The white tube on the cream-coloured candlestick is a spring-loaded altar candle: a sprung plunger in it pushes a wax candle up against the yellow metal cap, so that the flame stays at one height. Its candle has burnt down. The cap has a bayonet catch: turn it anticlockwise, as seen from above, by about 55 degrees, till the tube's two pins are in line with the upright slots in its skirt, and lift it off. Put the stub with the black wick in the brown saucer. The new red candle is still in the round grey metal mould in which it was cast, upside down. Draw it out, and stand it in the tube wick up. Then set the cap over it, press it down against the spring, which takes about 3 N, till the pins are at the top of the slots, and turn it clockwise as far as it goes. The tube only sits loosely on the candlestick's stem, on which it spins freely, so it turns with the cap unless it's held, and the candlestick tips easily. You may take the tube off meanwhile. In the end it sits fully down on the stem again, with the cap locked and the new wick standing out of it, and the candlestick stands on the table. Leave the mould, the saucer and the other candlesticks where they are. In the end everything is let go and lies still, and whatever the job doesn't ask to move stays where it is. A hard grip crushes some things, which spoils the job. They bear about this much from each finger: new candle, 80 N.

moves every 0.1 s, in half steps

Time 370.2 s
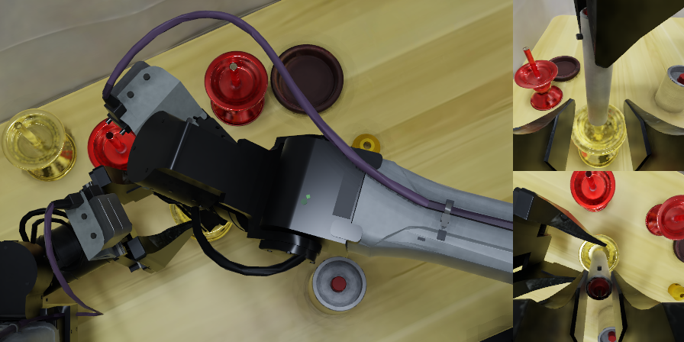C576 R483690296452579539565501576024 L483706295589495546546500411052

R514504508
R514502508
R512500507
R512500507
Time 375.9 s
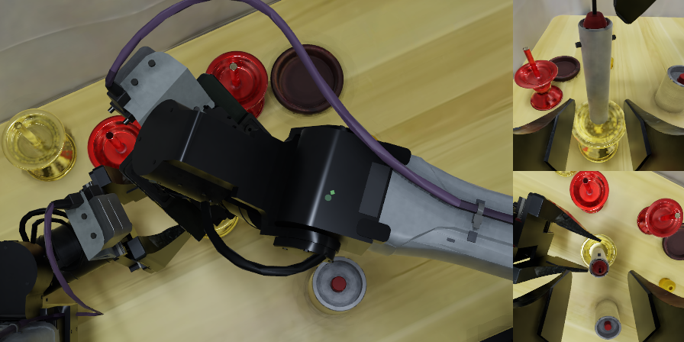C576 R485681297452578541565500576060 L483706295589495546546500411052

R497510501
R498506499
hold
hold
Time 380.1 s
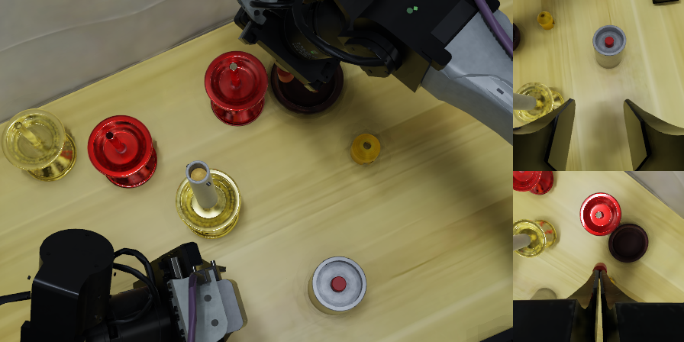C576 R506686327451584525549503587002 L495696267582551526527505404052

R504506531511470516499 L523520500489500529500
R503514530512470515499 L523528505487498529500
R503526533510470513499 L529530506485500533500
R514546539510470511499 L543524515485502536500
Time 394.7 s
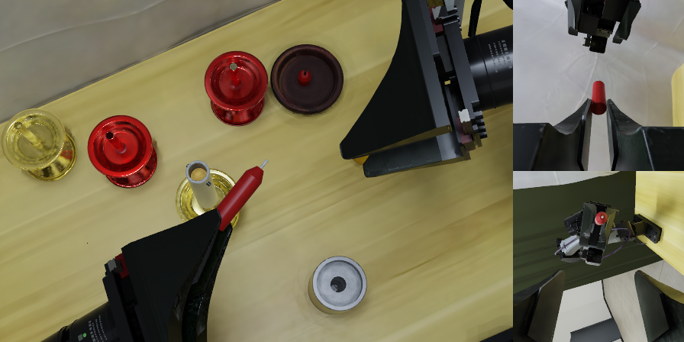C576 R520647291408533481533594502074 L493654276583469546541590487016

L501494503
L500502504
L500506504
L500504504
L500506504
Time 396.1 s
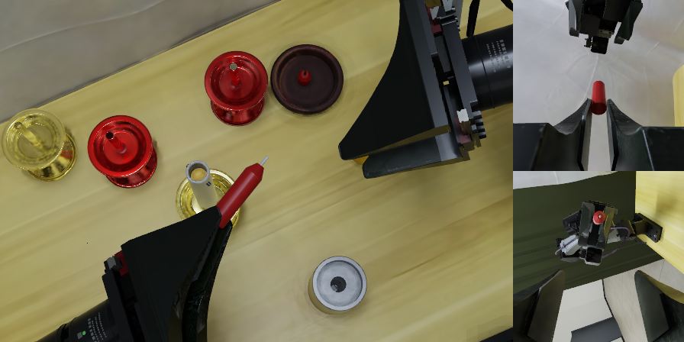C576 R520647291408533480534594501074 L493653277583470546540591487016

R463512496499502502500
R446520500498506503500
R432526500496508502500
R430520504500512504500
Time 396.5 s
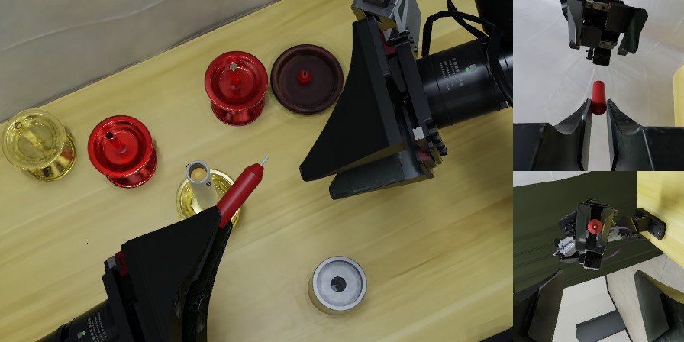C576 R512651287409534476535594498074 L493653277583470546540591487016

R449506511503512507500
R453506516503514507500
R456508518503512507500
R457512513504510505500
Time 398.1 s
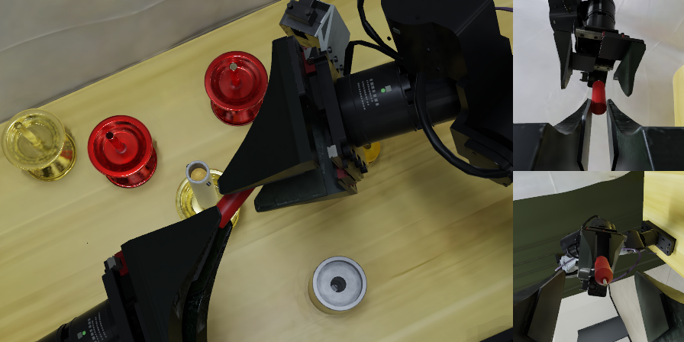C576 R498654286408532479534594497074 L493653277583470546540591487016

R493508512502506504500
R494508510502506504500
R496504507
R498496503
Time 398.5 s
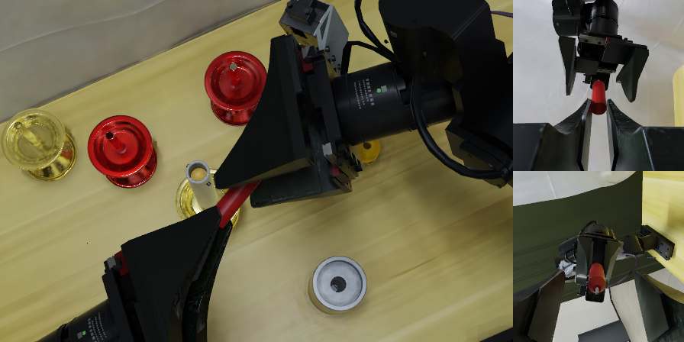C576 R497656287407532481533594497074 L493653277583470546540591487016

R500492500
R501496498
R504498498
R504498498
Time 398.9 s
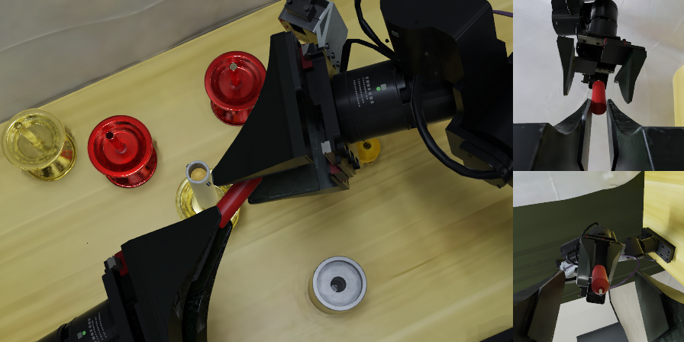C576 R496655287407531482532595497074 L493653277583470546540591487016

R504498498
R504498498
R504498498
R504498498
R504498498
R508496498500500500460
R513496501500500500460
R515496502498500499460
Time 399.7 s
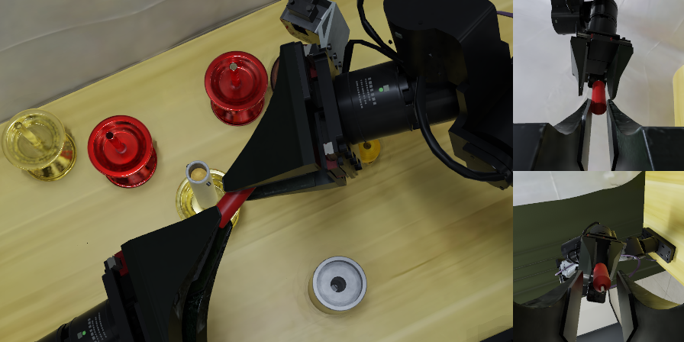C576 R497654287407531482531595498032 L493653277583470546540591487016

R512500500499498497472
R509502501498498496479
R509500501498498499492 L500504500
R507500500498498499493 L500504500
R509500501498498499493
R507500500
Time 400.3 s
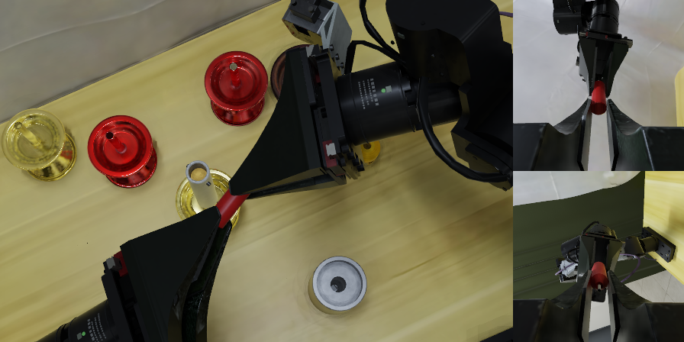C576 R497655287407531482532595498016 L493653277583469546540591488016

R507500500
R506500501
R504500500
R503498502 L498502503
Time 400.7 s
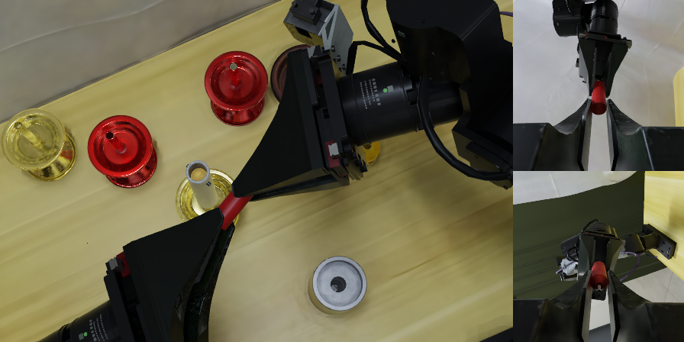C576 R498655286407531480533594496016 L494653276584470545540591487016

L496502502
R501498503 L496502502
R501498503 L495502504
R501498503 L495502504
R500498504 L495502504
R500498504 L495502504
R500498504 L495502504
R500498504 L495500504498498499535
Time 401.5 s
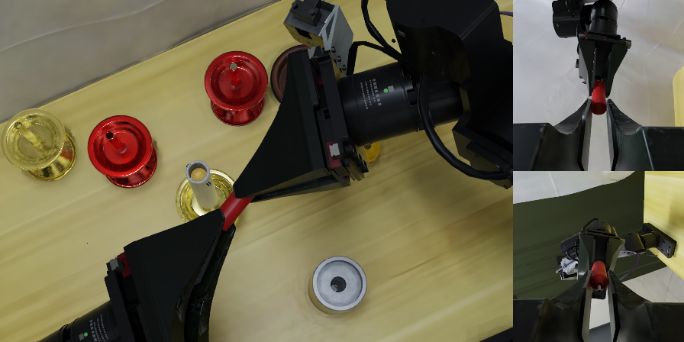C576 R498655286407531480533594496016 L494653276584470545540591487019

R500498504 L495502504498498499535
R499496502 L496500502498498499527
R493494493 L502500501
R494494491
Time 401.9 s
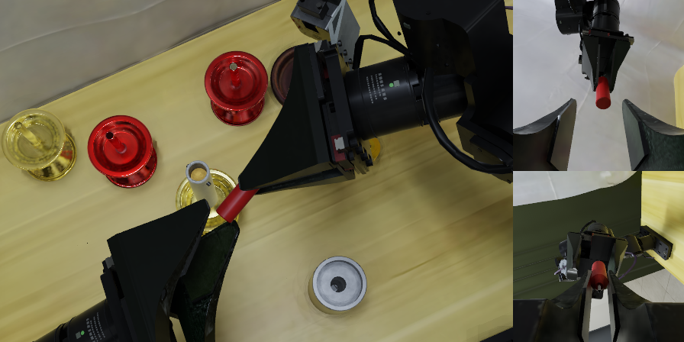C576 R499655288407532482533594497016 L493653277583470546540591487049

R493494496
R495494497
R495494497
R496494500
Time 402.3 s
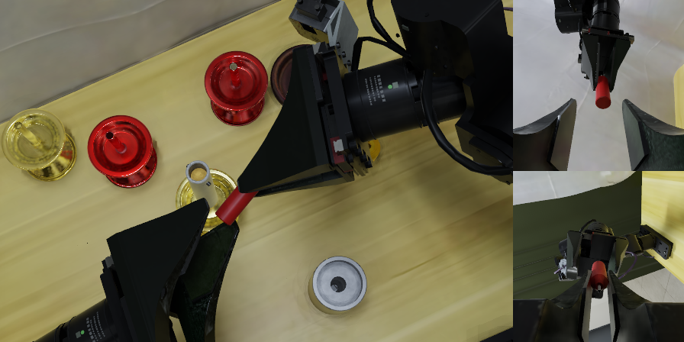C576 R499655287407532481533594497016 L493653277583470547540591487049

R496492502 L500500496
R500492504 L498500496
R504492512504500500490 L491502485
R509494520 L485504474
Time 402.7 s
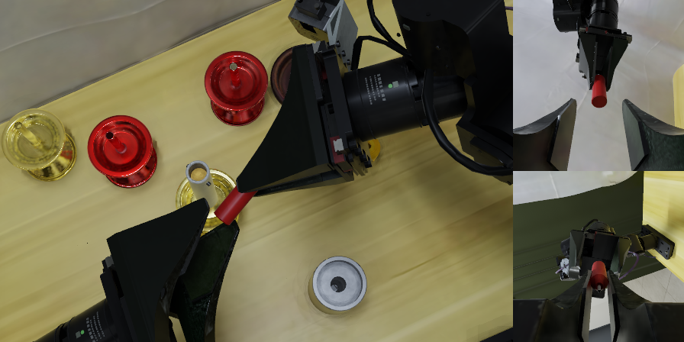C576 R499654288407531481532595498016 L492653277583470547541590487049

R509498524515496498490 L475514468497502498500
R509512524521492492490 L467526466489502498500
R501526522532488487490 L468542480477506495500
R495540520537486483490 L472548488468510495500
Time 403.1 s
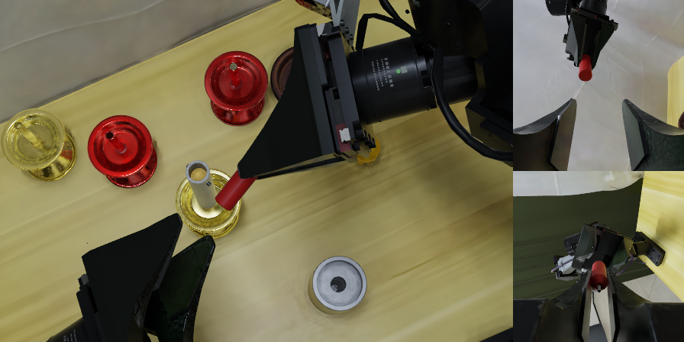C576 R499649290407532483530595513016 L487656274581471551544588481049

R491550518543486480490 L477558500459514491500
R490554520547488477490 L478568505451516491500
R488554516550488477490 L479578508445518490500
R488554516550488477490 L479584511442518490500
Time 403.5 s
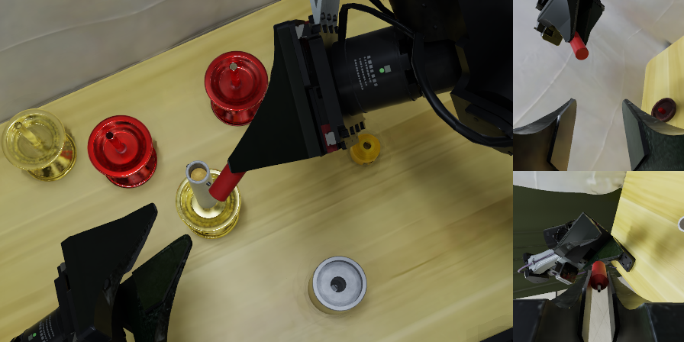C576 R496649291409539486532587538016 L481663278581477554548579463049

R488556519550488477490 L482586510441518489500
R489558521551490475490 L483584508441518489500
R488556523551490475490 L483580508442518488500
R488556523552488476490 L480574509442518488500
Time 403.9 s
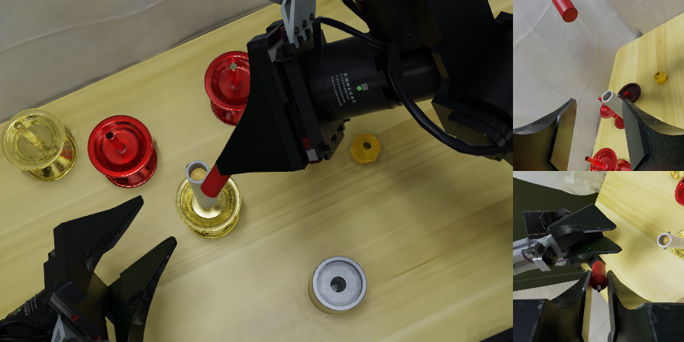C576 R494651292412547491533572561016 L476676281582487556551561440049

R489554526552488476490 L481568512445518487500
R489554526552490476490 L481560512446518488500
R489552526552490476490 L481562512446520488500
R489552526555490475490 L480564509445520487500
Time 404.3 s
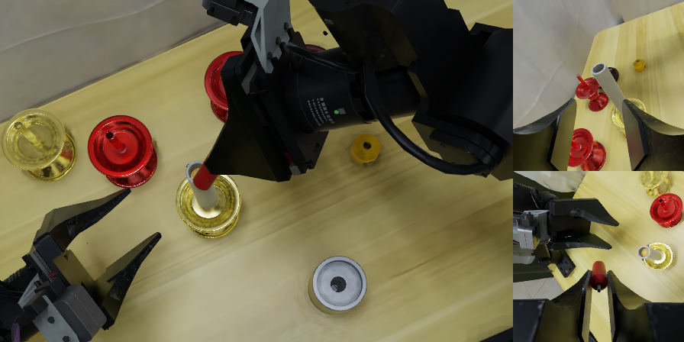C576 R491652293415553499531552579016 L471685286583497556552540425049

R489550529555490475490 L483566508445518487500
R488550530555490475490 L490566505447518486500
R489548533555490475490 L505562503453518488500
R489548533557490476490 L517558503461516488500
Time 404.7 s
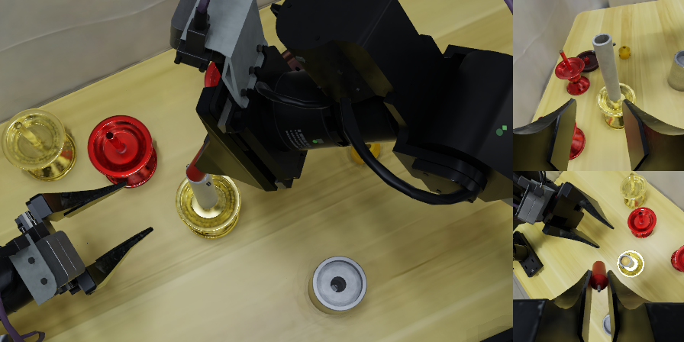C576 R489654293418556507527528592016 L469695289585504553551517416049

R489550533551492478490 L528552503467516489500
R490554531546492479490 L537546504471514489500
R490566531534496483490 L544534506480514490500
R491578530524498484490 L542528507485510491500
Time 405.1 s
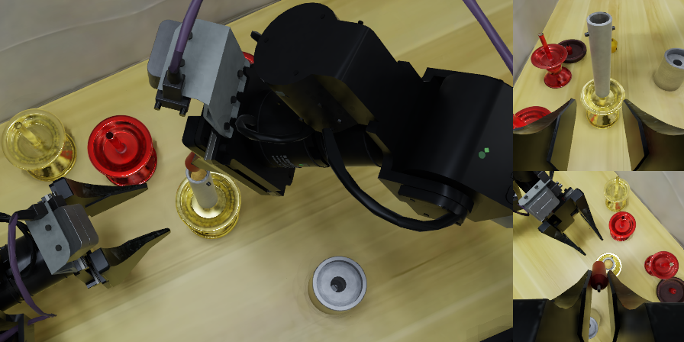C576 R488658294421559514523509597016 L474703290588508548548500412049

R494582525515500488490 L537516513495506492500
R496568521513502494490 L530504516504504493500
R495546516511502497490 L521494515509504496500
R498532515511502502490 L513488513511504497500
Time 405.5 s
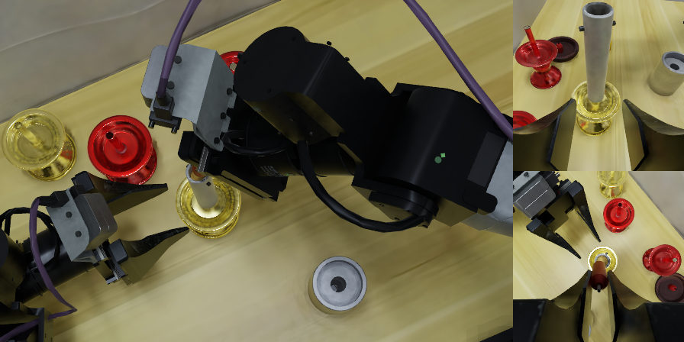C576 R487669295424563515523505597016 L478706292588507547547495412049

R497520512510500504490 L511488509511504497500
R500524512509500501490 L510490506510504499500
R500522512507500500490 L510496504507504500500
R503524511507502500490 L508496502507504500500
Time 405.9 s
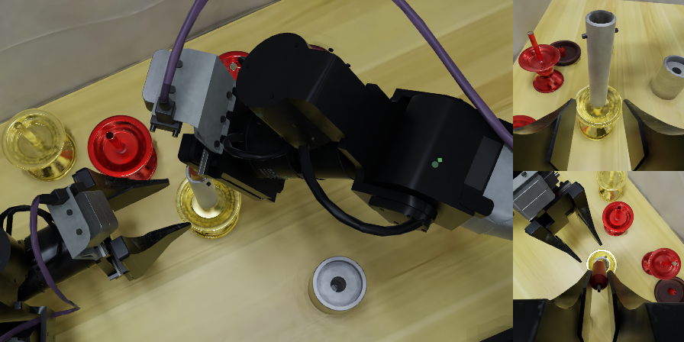C576 R487670296423561515523505597016 L478705293588506547548496412049

R503528511506502499490 L506496501507504500500
R505530510506502499490 L506496501507506500500
R503526511506502499490 L507498500507506500500
R504524509506502499490 L507498500504506500500
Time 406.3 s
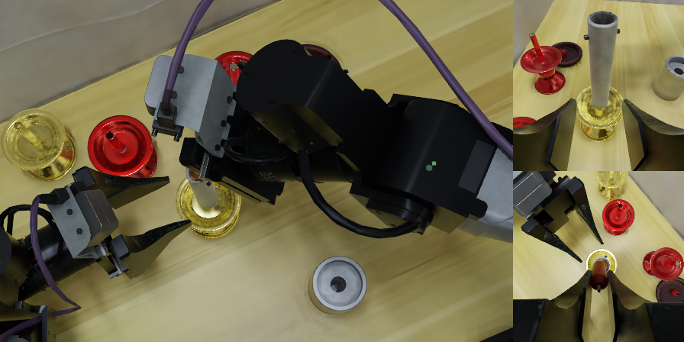C576 R487673296423561515523505597016 L478705293588505547548497412049

R504518509506502499490 L506496499504504500500
R505516510506502499490 L504494498
R505514510506502499490 L502498497
R506514509507502497490 L502500497
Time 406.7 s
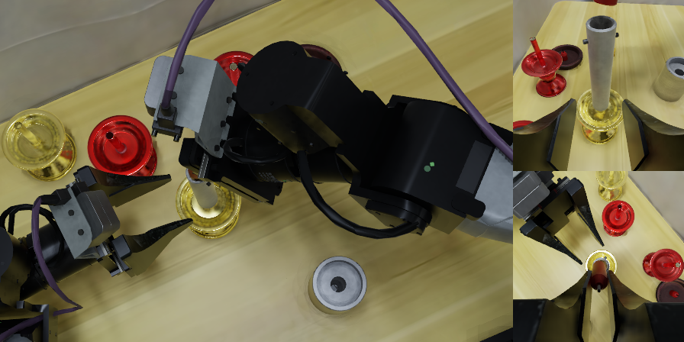C576 R486673296422561516523504597016 L479704293588504547547498412049

R506514509507502497490 L502502497
R506514509507502497490
R505512508
R503508507
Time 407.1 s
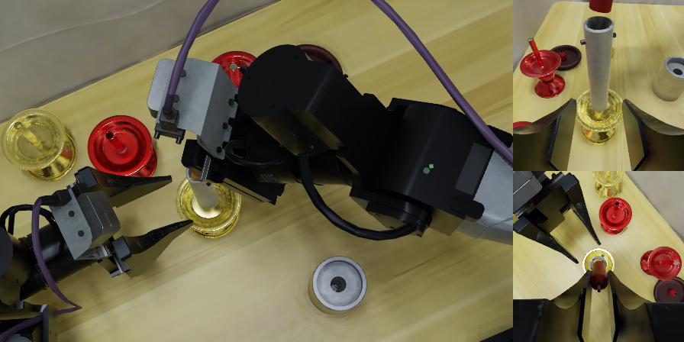C576 R487675296423562517524502597016 L479704293589504546546499411049

R502502504
hold
hold
hold
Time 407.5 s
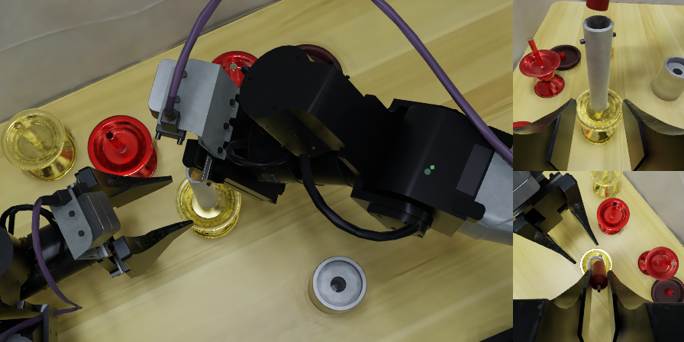C576 R487675297423561518524501597016 L479704293589504546546498411049

hold
hold
R497502498 L507506504501500498500
R493504496 L515512509502500497500
R491504495 L524514515504500493500
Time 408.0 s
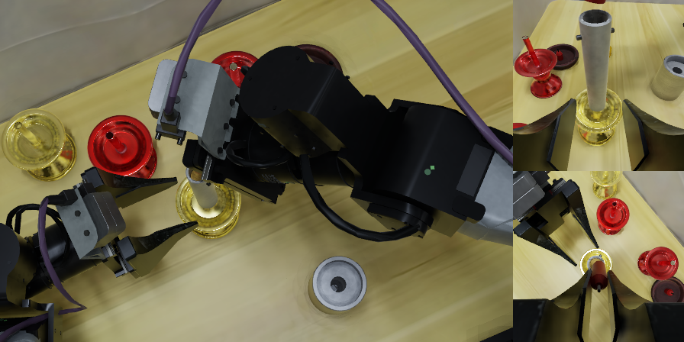C576 R487675297423561518524501597016 L481707293590504544544497410049

R490504494 L527506521505498491500
R490504496 L525494525508494491500
R491504499 L523484528511492490500
R493508500 L520480529511492490500
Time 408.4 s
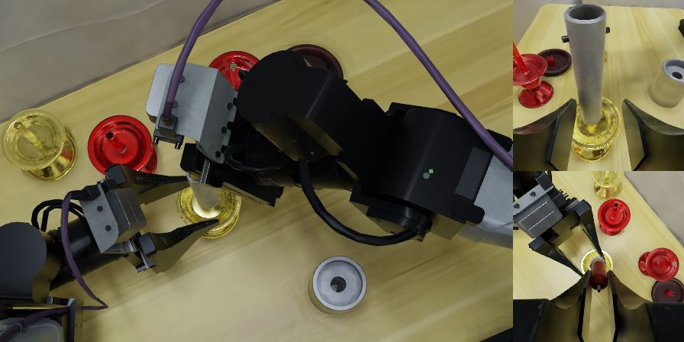C576 R487674296423561518523500597016 L486709295591500542542497409049

R493512500 L517482527510490492500
R493516500 L508484521507490493500
R494520499 L499486516506490494500
R494522499 L493490515502490497500
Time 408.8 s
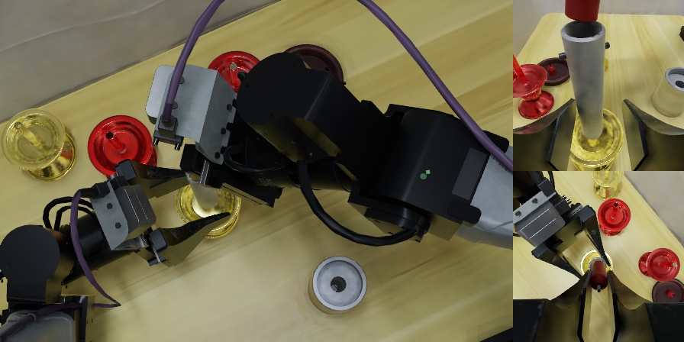C576 R487676296423561518524500597016 L489708296591497542542499409049

R494522499 L492492514502492497500
R494520499497500498490 L493492512501492498500
R494520499 L493494512501492498500
R494516499496500491490 L492496509501492498500
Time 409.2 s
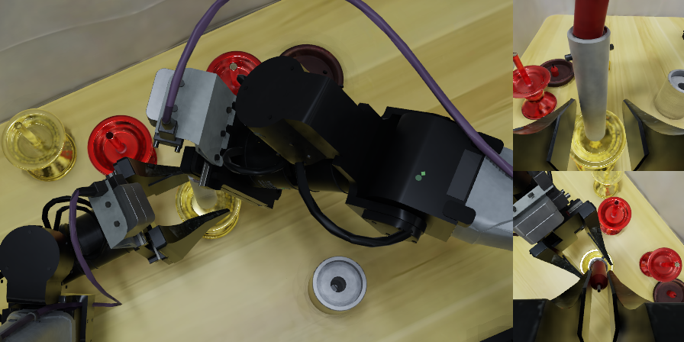C576 R487677296423561518524500597016 L488707297590496544544499410049

R494518499493500484490 L494496506
R491520499492500479490 L496498502
R491522499491500476490
R497530498492500471490
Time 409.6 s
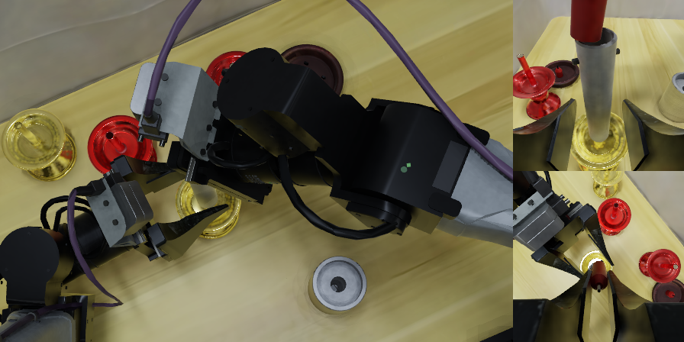C576 R484677297425564518524500597016 L488706298589495546546499411049

R502534497491500469490
R503536495489500468490
R506536494489500468490
R509536494491500473490
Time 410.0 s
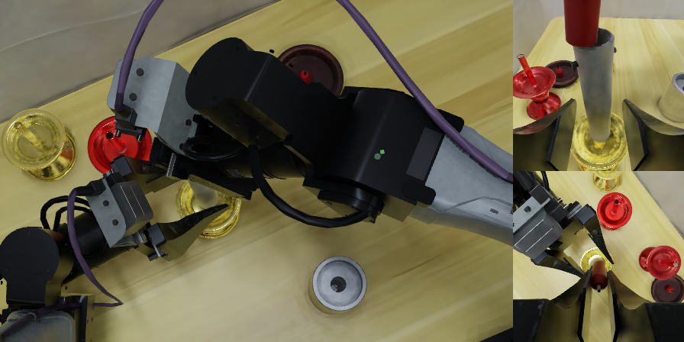C576 R483677297430570517524500597016 L488706298589495546546499411049

R511536493493500477490
R513536494494500480490
R511536493493500481490
R511536493493500481490
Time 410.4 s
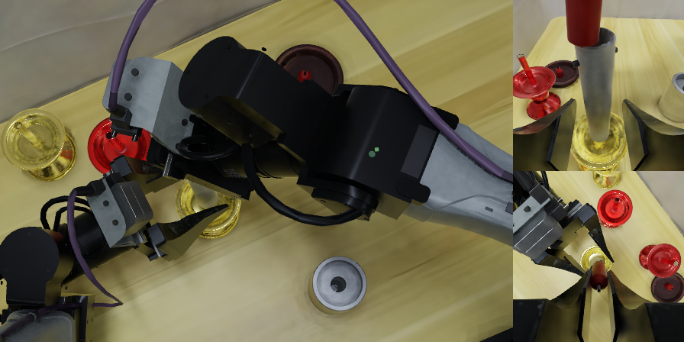C576 R483677297432571517524500597016 L488706298589495546546499411049

R511534493494500482490
R514534492493500484490
R516534493495500485490
R515530495494500487490
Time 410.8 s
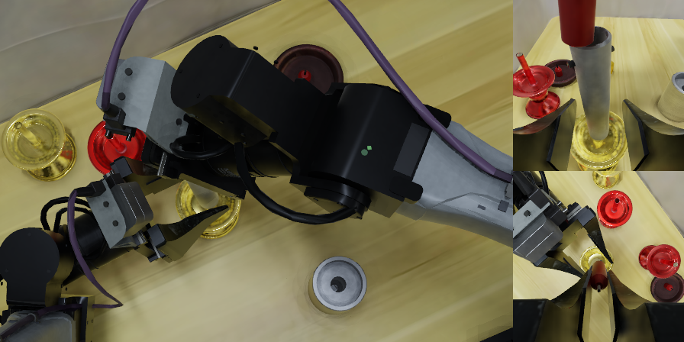C576 R482677297432572517524500597016 L488707298589495546546499411049

R515530495494500487490
R515530495494500487490
R515530495496500488490
R515528495495500490490
R515528495495500490490
R515530495495500490490
R515528495495500490490
R515530495495500490490
R515528495495500490490
R515524495495500490490
R515518495495500490490
R515508495495500490490
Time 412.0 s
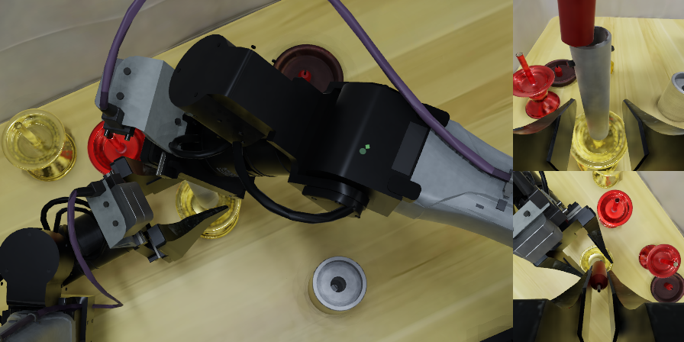C576 R482677297433572516524500597016 L488707298589495546546499411049

R515500495495500490490
R515490495496500491490
R513482494497500493490
R510478495498500499490
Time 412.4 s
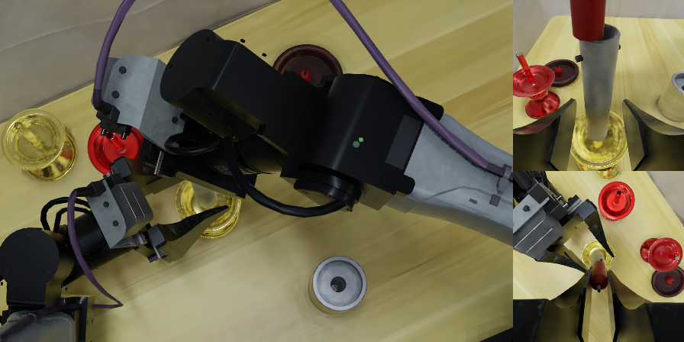C576 R483677297437576515524501597016 L488707298589495546546499411049

R508472498500500504490
R506472499504500512490
R506470499505500519490
R508470498505500522490
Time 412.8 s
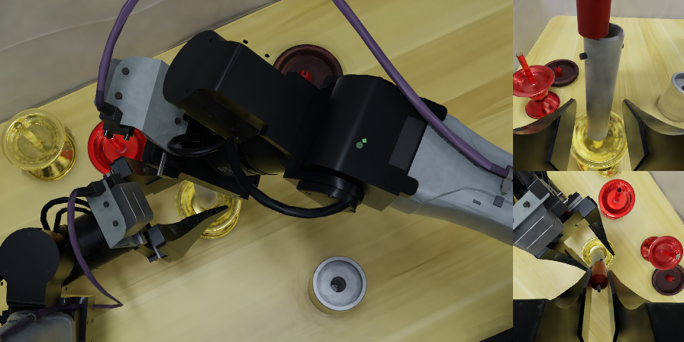C576 R484677296436576515524501597016 L488707298589495546546499411049

R510468499506500525490
R506472501504500524490
R501474503505500522490
R497478501503500518490
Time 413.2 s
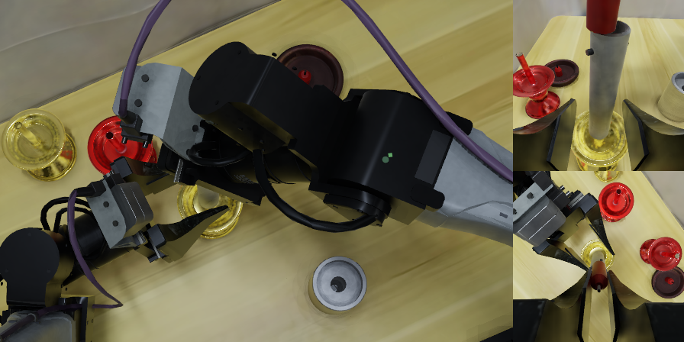C576 R486676296432572517524500597016 L488707298589495546546499411049

R497480501502500515490
R499480502501500514490
R503480499500500512490
R504480498500500512490
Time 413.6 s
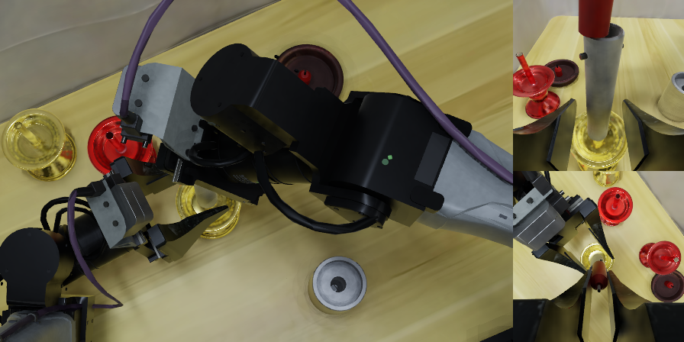C576 R485676296431570517524500597016 L488707298589495546546499411049

R504480498499500509490
R504480498499500509490
R504480498499500509490
R504480498499500509490
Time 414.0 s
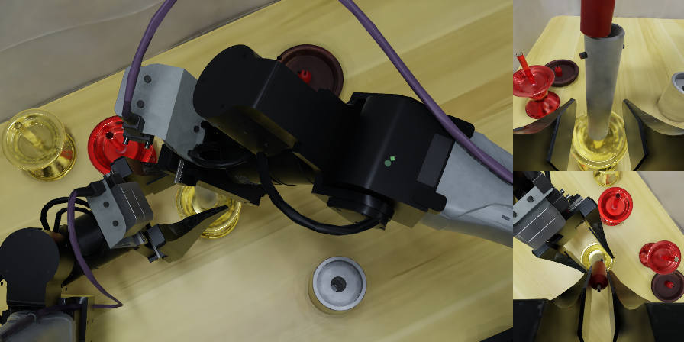C576 R485677296431570517523500597016 L488707298589495546546499411049

R504480498499500509490
R499480502500500507490
R490466505503500514490
R484460507504500517490
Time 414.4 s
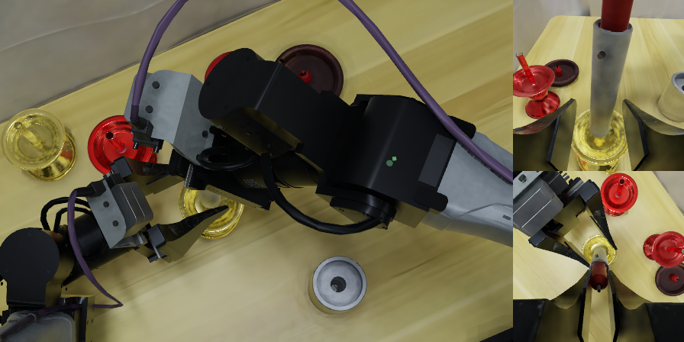C576 R488679295434573515523501597016 L488707298589495546546499411049

R484460507504500517490
R482462506505500515490
R482468506506500513490
R485474505505500510490
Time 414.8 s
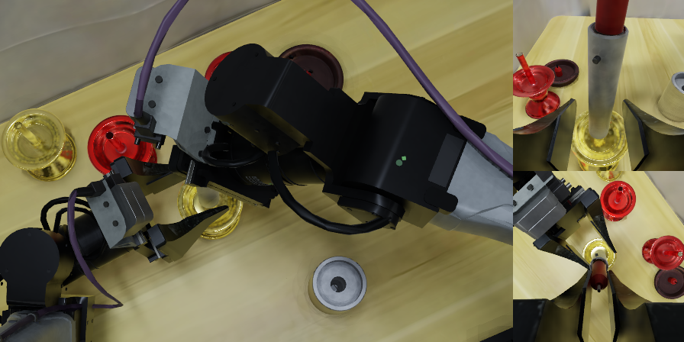C576 R487677295431570516524502597016 L488707298589495546546499411049

R488482504505500508490
R492488502
R494492501
hold
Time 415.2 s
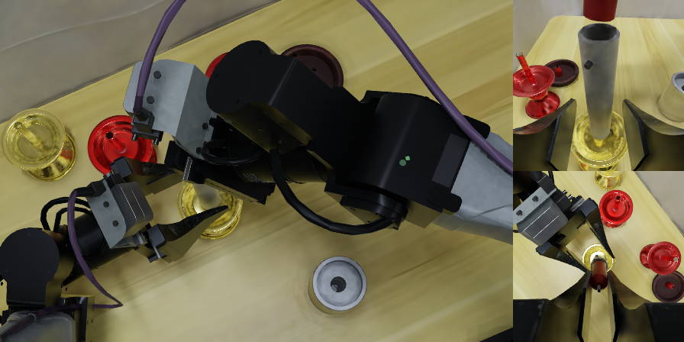C576 R486674296429568517524501597016 L488707298589495546546499411049

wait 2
R502504501
R502504501
R502504501
R502504501
R502504501
R502504501
hold
L500500500500500500464
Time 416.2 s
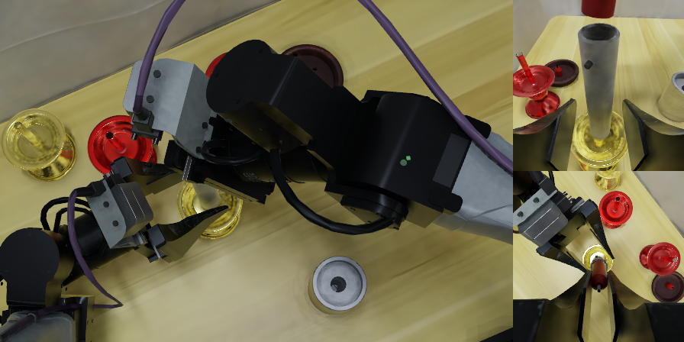C576 R486674296428568517524501597016 L488707298589495546546499411043

L501500498500500500464
L501500498500500500477
L501500498498500499490
L500500500498500499490
L500500500500500500490
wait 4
R502506501
R502508501
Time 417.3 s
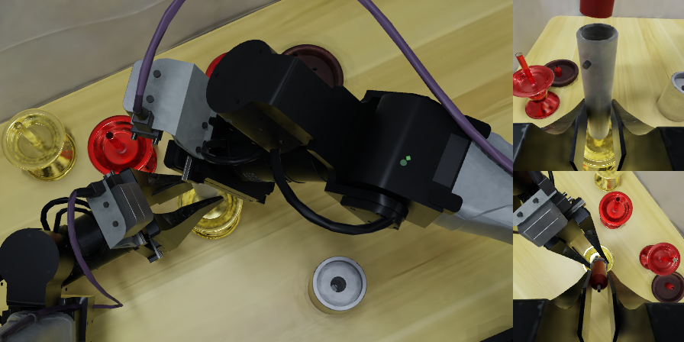C576 R486674296428568517524501597016 L488707297589495546546499411024

R501512498
R501512498
R500512500
R500510500
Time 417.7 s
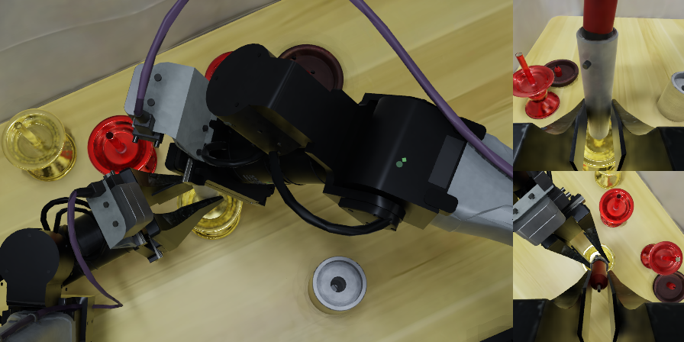C576 R486676296429568516524501597016 L488707297589495546546499411024

R500510500
R502508501
R502506501
R503506499
